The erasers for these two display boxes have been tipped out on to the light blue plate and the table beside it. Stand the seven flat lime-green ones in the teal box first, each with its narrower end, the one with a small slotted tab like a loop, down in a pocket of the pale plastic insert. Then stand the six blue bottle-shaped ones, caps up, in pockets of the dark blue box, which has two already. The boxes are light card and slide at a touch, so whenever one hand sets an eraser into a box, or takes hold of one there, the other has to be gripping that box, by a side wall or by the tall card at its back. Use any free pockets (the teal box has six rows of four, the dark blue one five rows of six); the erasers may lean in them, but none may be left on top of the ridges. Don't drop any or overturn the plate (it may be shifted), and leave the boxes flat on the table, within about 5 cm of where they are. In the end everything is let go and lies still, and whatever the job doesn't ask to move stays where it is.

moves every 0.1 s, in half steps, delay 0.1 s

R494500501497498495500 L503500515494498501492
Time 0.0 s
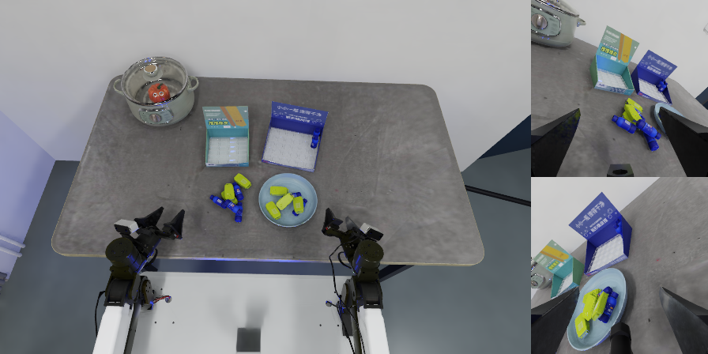C562 R559720338481529594577564496088 L438713338542517589582451471088

R490502502493496487500 L504500529489498504492
R477500507487488469489 L507494568481492510474
R468498510483482455489 L510488598475490515478
R460498514481472435483 L515486631469490526464
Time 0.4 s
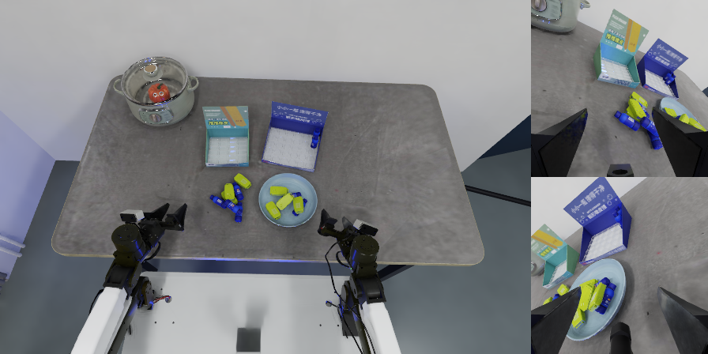C562 R555722338478540589584554496081 L440716345540532586584450479066

R457498514479466424489 L516490645463490532475
R455502515480458414484 L518506646458492538477
R456506513478454410489 L516524639453494542489
R457510512482448405485 L514534632452498546494
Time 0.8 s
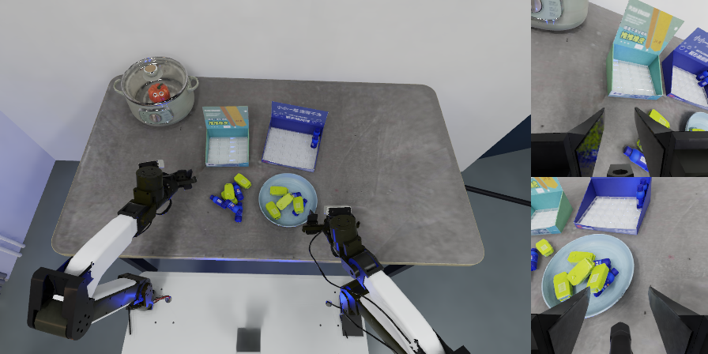C562 R545722341482562576598511515061 L445714373527559576593464494030

R457510512485444405490 L513538627452500546500
R458510510487438405490 L515542615458502538500
R460510511489436406495 L518548605462504531500
R461512510489434406500 L517550584471504520500
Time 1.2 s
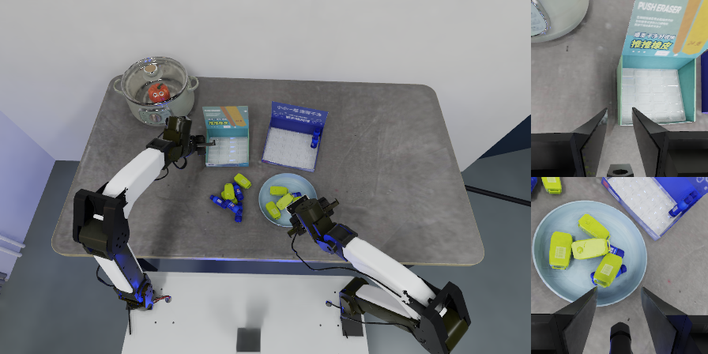C562 R536724343496576565577461551046 L450718399511581558599487500027

R460514511488432407500 L518548566479502514500
R460514511486430409500 L512538543485500509500
R461514510484430409500 L509528528489500507500
R461512510484428409500 L501520511493500505500
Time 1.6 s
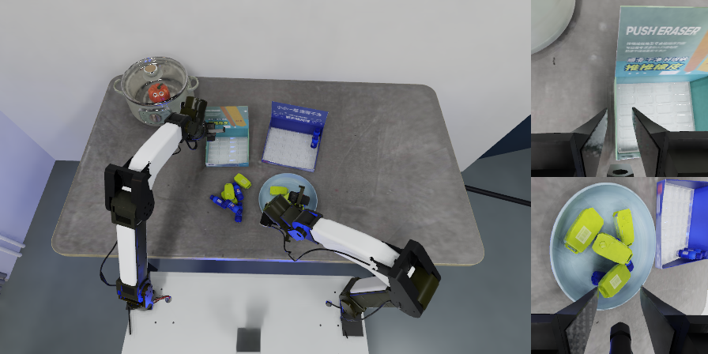C562 R527726346513579560517438577045 L453724411506587548600493500027

R461512510482428408500 L497516503
R465512508481434415500 L496514499
R469512506482440424500 L494514501
R482508503487458443500 L497514500
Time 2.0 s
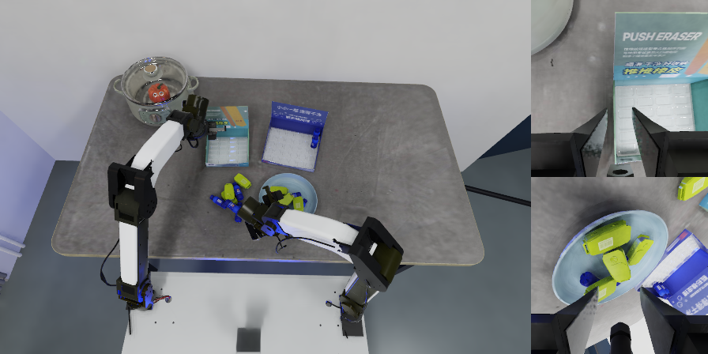C562 R519729348527575561454454576045 L454725412506588547600493500027

R489506501492470460500 L497514500
R497502500495484478500 L494514501
R501502498497494487500 L496514502
R503502497498498493500 L496514502
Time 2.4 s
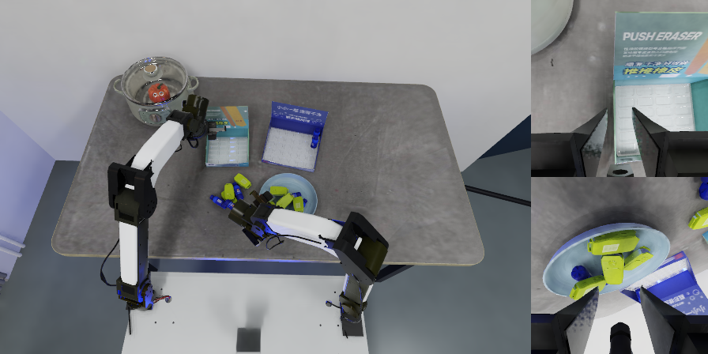C562 R516729349531571563434469568045 L454725412506588547600494500027

R504504495497500495500 L497514500
R504504495 L496514499
R503504497 L496514499
R503506497 L496514499
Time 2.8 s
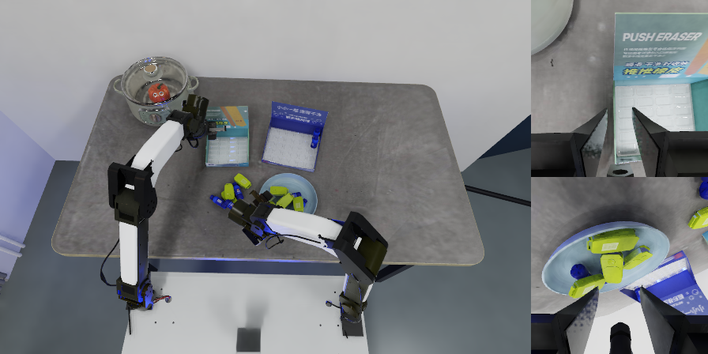C562 R516729349532571563434470568045 L454725412506588547600494500027

R504506495 L494514501
R504506495 L496514499
R504506495 L496514499
R504506495 L496514499
R504506495 L496514502
R504506495 L496514502
R503504497 L497512500
L497508500
L497508500
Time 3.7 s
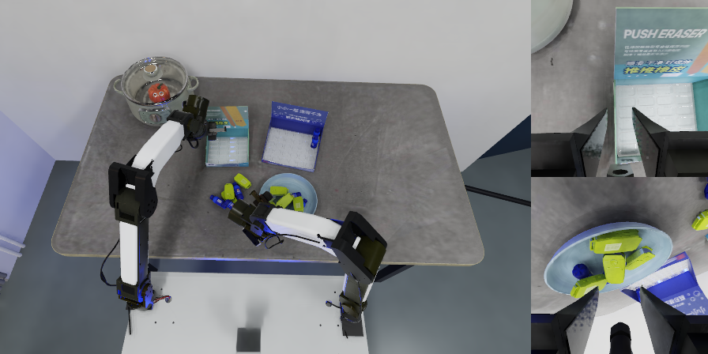C562 R517729349533571562433471569045 L454725412505588547600494500027

L497508500
L497508500
L497508500
L497508500
L497508500
L497508500
L497508500
L497508500
L497506500
hold
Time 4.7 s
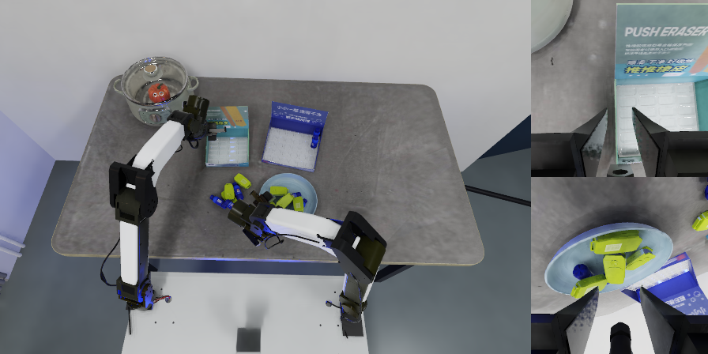C562 R517729348533571562433472569045 L453726412505588546600495500027

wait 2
R502512501503498497500 L500502503497500500500
R503524505502498494500 L501502506
R509544515503498490500 L498506512492498504500
R514554524506498487500 L498508519486498504500
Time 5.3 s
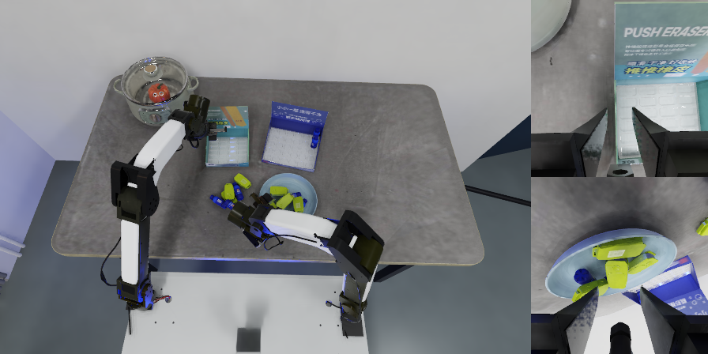C562 R517733349534571562432473568045 L454727413504589545600495500027

R518548532505498491500 L494516521483498505500
R516536534505498494500 L492522516481498505500
R511520527 L496526512486498504500
R510514519 L498528506489500504500
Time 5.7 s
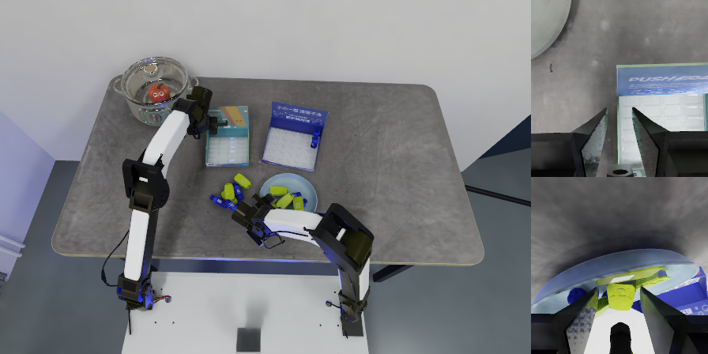C562 R519741353537568563431475568045 L453729418501592539600498502027

R507504511 L501522506494500501500
R506502508 L499520507
R505500504501500498481 L499514504
R506500502501500498481 L501508506
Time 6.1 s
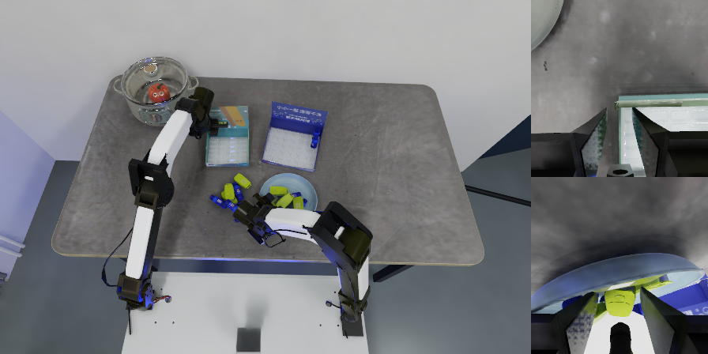C562 R520743355537568564430475567041 L452734419499594534600500502027

R506498502501500498482 L503504503
R506496502501500498486 L503502503
R506496502500500497487
R506496502500500497487
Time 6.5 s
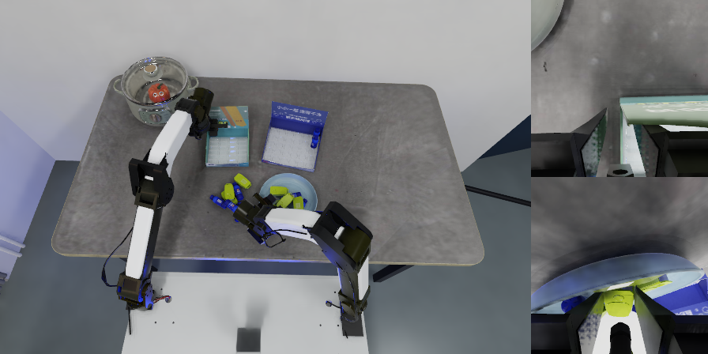C562 R520743355537568564430475567032 L452734420499594534600500502027

R506496502
R504496501
R503496503
R503496503
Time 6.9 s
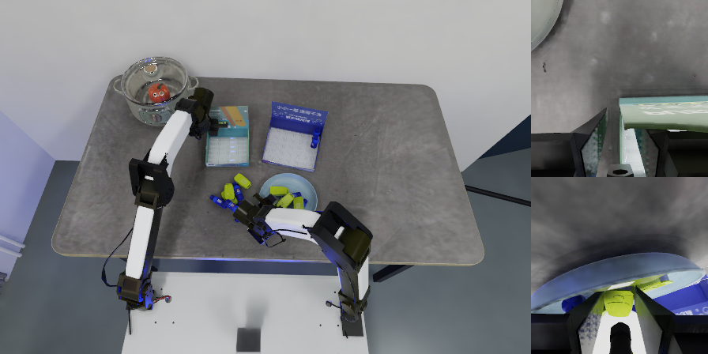C562 R520743355537568564430475567031 L452734420500594534600499502027

R503496503
R503498503
R503498503
R503498503
R503498503
R503496503
R503496503
R503498503
R503498503
R503490503 L500500500500500500488
R502480501 L500500500500500500488
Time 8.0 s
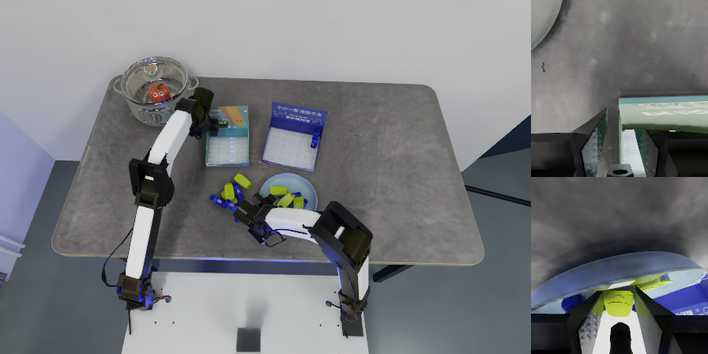C562 R520743355537568564430475567031 L452734420500594534600499502024

R502460501 L500500500500500500486
R502444501 L500500500500500500492
R495436506507506511490 L500500500500500500495
R490434510510512519490
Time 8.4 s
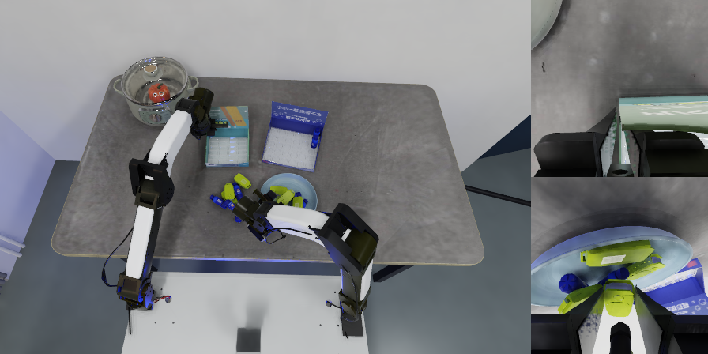C562 R520737355537568564430475567031 L452734420500594534600499502006

R475446518520526542490 L500500500500500500496
R464458525527536558490 L500498500
R451472535532546578490
R442476543538552590490
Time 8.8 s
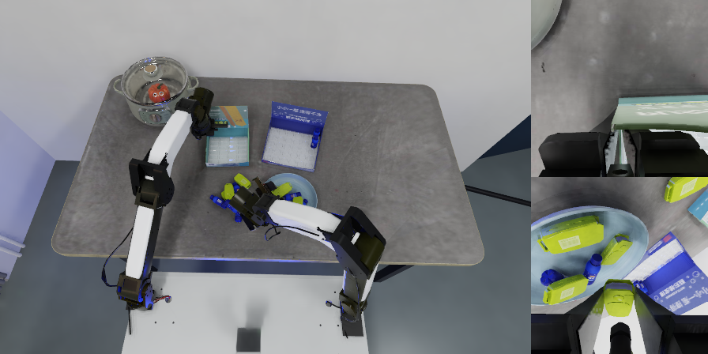C562 R515727359530568567452450572031 L452734420500594534600499502002

R437478546537554597490
R434482547534554600490
R434484549532552603490
R434486549529550606490
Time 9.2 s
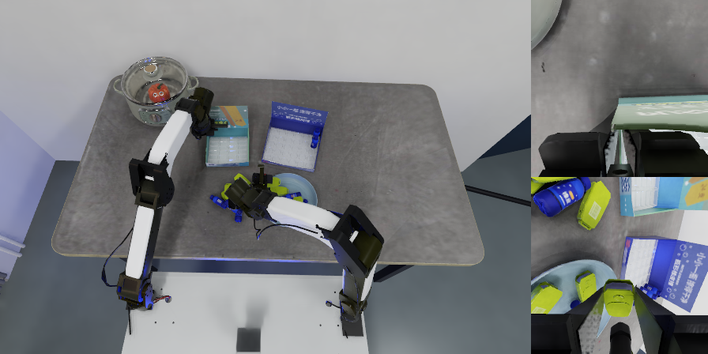C562 R504724367515565574511424564031 L452734420500594534600499502002

R433486551527548610490
R432488548524546610490
R434490549521544610490
R436490551520542609490
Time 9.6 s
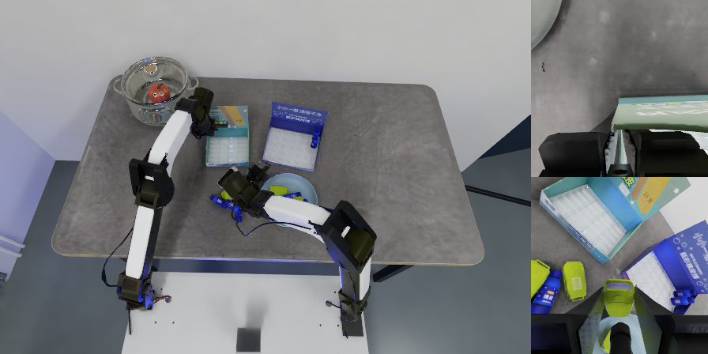C562 R492722375498557582572443540031 L452734420500594534600499502002

R442492559514534597490
R446494567513528585490
R460500578509518559490
R469508583507510539490
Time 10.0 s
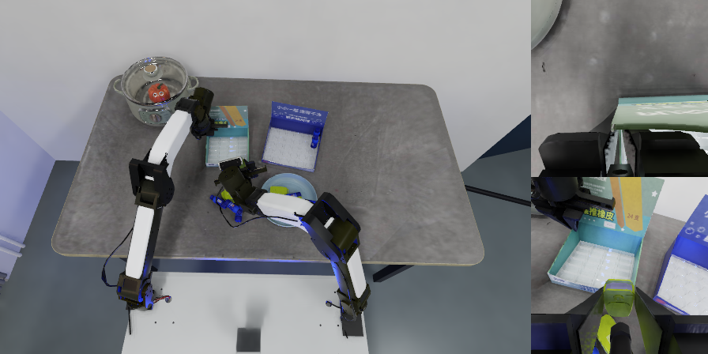C562 R482723386488546588597488520031 L452734420500594534600499502002

R480508582505506519490
R485508575502502510490
R487506567
R488508562
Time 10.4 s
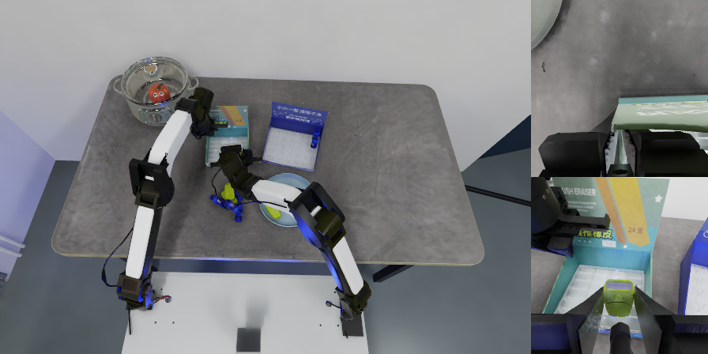C562 R478725401486543589599500516031 L452734420500594534600499502002

R489512558
R491514555
R495514547
R496514540
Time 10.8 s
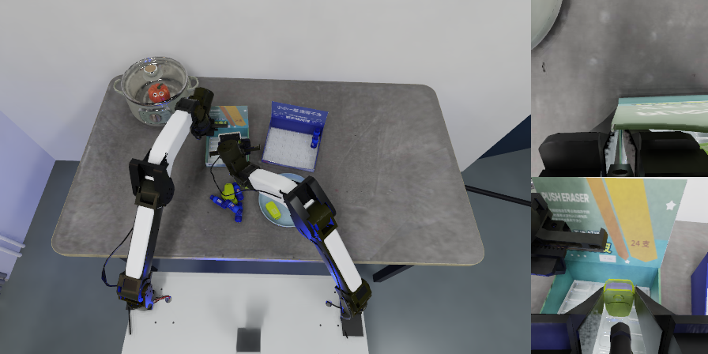C562 R476727412485543589599501516031 L452734420500594534600499502002

R494512526
R496510517
R497506510
R499502507
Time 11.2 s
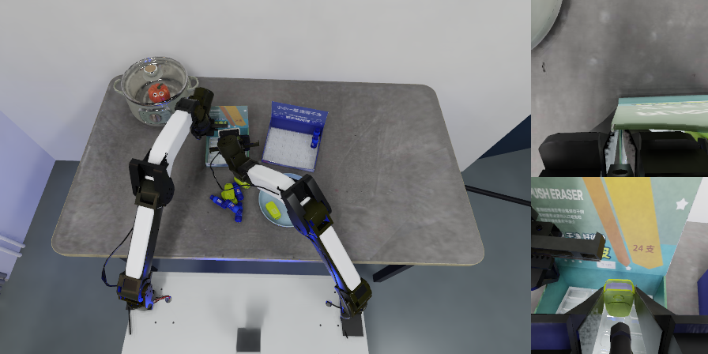C562 R476729416485544589599500516031 L452734420500594534600499502002

R501502506
R502502504
R502502504
R500502503
R500502503
R500502503
R500502503
R500502503
R500502503
hold
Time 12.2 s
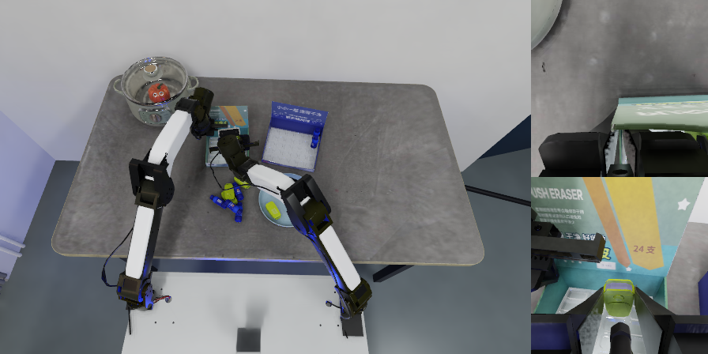C562 R475729416485544589599500516031 L452734420500594534600499502002

hold
hold
hold
hold
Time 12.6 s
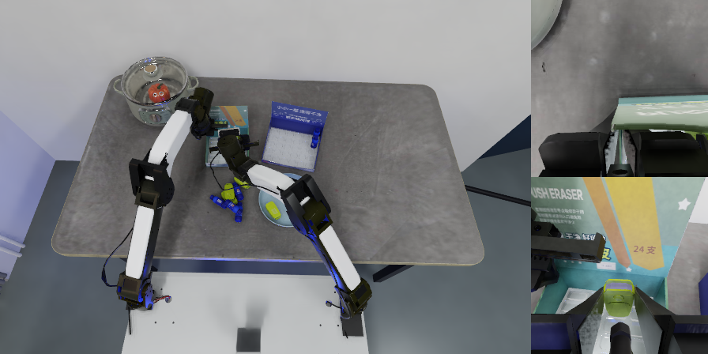C562 R475729416485543589599500516031 L452734420500594534600499502002

R499500502503502500490
R499500502506502499490
R499500502508504499490
R494498501511506499490
R494508498508504499490
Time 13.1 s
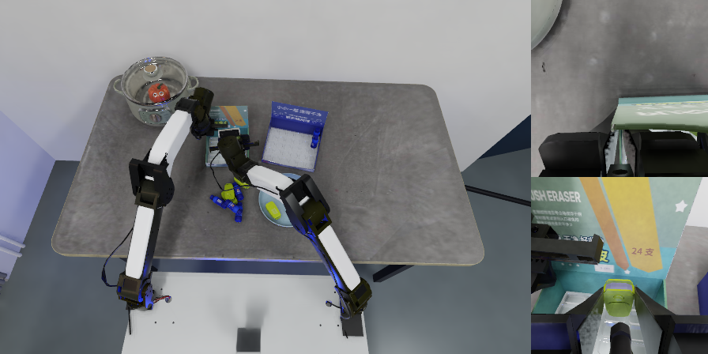C562 R476729417487540591599500514031 L452734420500594534600499502002

R495514496
R498516499
R498518499
R500518497
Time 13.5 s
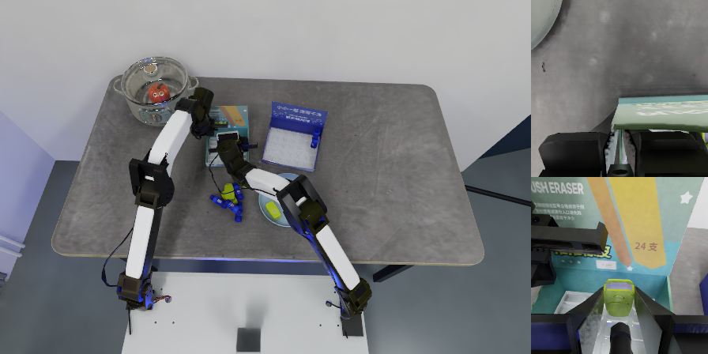C562 R475731417488537592599499514031 L452734420500594534600499502002

R500514497
R500506497
hold
hold
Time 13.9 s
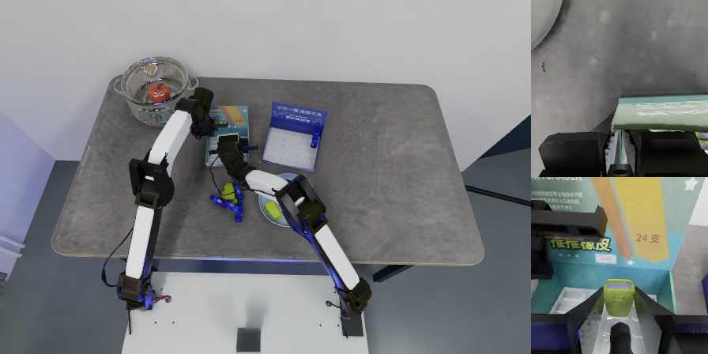C562 R475733417488537592599499514031 L452734420500594534600499502002

hold
hold
R498502499500502500514
R498502499500502500507
hold
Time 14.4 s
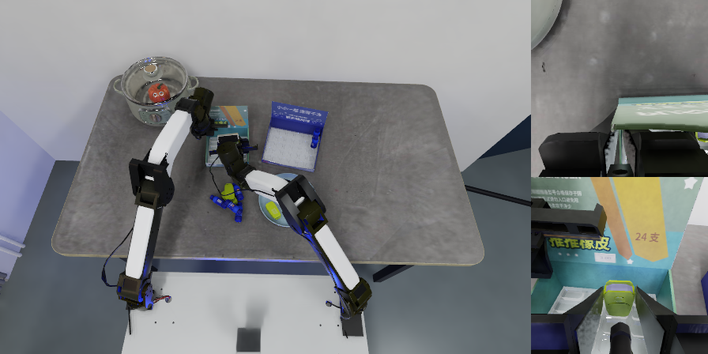C562 R475734417488537592599499513037 L452734420500594534600499502002

hold
hold
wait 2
R500498500500500500506
R501498498500500500506
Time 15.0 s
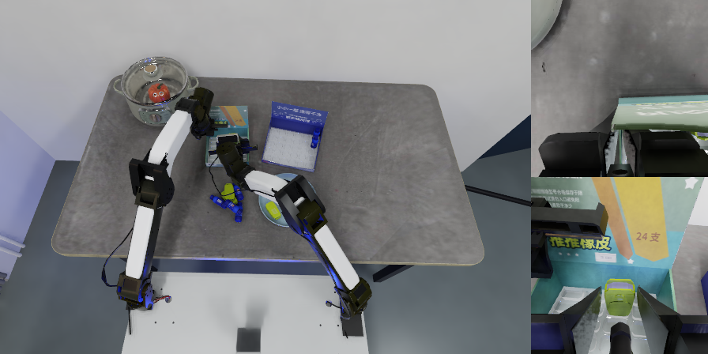C562 R475733417489537592599498513039 L452734420500594534600499502002

R502490491500500500506
R503480484
R506464464500498497500
R510450446498498496500
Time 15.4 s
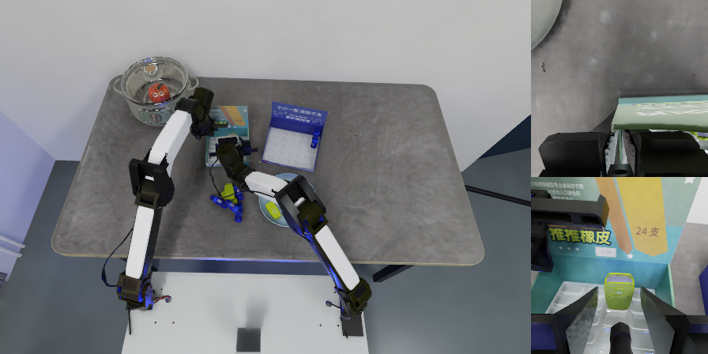C562 R475734416489538592599497513045 L452734420500594534600499502002

R522456428491492480500
R533466418482484462500
R547482423468472441500
R557492427460464426500
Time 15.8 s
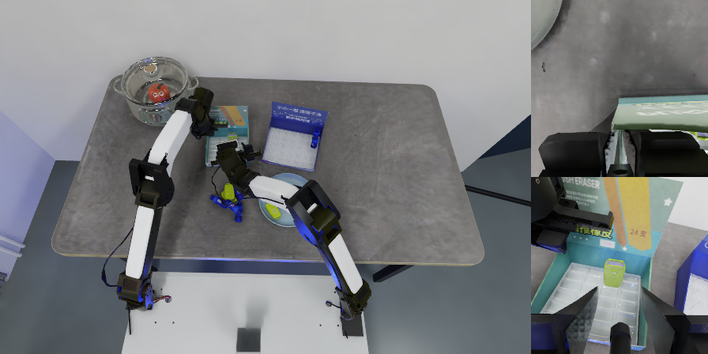C562 R479726402489547588596483521045 L452734420500594534600499502002

R564506428449456417500
R570510430442450416500
R572510427437446423500
R576512423433442427500
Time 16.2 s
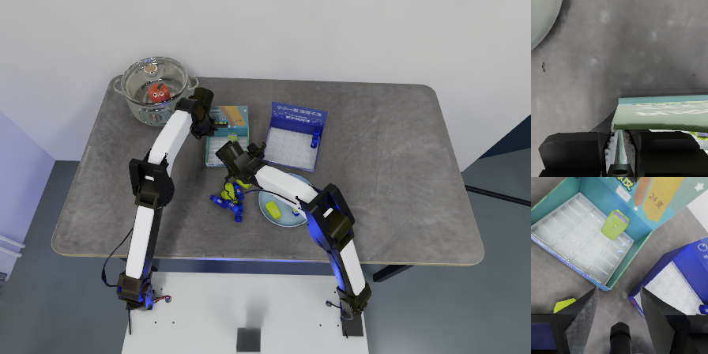C562 R490726389499575566570453554045 L452734420500594534600499502002

R576516420428440433500
R577522418422438437500
R572524422425446449500
R563518425431452462500
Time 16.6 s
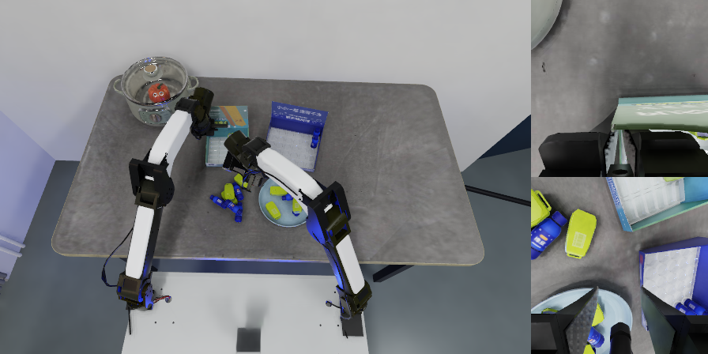C562 R502727377515594532526465590045 L452734420500594534600499502002

R545510444446466477500
R531506458460476486500
R517502475478488495500
R508500484488496498500
